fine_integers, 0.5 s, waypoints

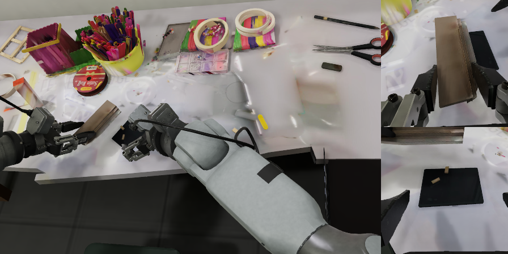R 604 172 43, 45 66 -60, 83 -56 0, 100. L 587 285 77, 61 -43 -67, -57 -82 0, 38. Camera 146 -198 851, 48 25 -84, 12 -97 -22
60440,17179,4294,-21977,-11654,-11000,10040,58662,28483,7725,25420,-8036,11306,3825

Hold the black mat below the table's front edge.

61074,18692,449,-22118,-11629,-11030,10040,58657,28506,7755,25414,-8082,11324,2407
